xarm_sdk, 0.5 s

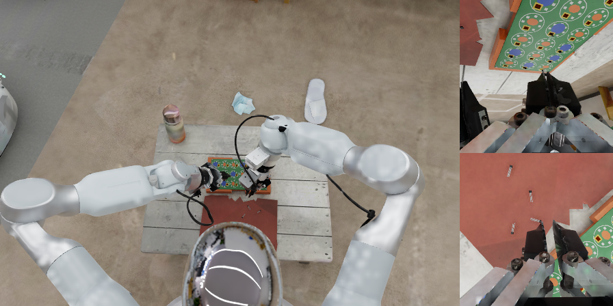R 441 -36 403, -27 23 -93, 66 75 0, 9. L 504 32 414, 39 -54 -74, 89 44 15, 2. Camera -29 -4 1602, 46 3 -89, 5 -100 -1
right.set_servo_cartesian([440.9, -36.0, 402.8, -179.9, -21.0, 138.8])
right.set_gripper_position(81)
left.set_servo_cartesian([503.5, 31.9, 413.5, 168.9, 40.9, 109.1])
left.set_gripper_position(22)

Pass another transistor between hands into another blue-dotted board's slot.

right.set_servo_cartesian([420.2, -31.8, 386.0, -179.7, -14.5, 140.6])
right.set_gripper_position(90)
left.set_servo_cartesian([560.6, 64.6, 394.6, 167.9, 24.2, 95.4])
left.set_gripper_position(0)
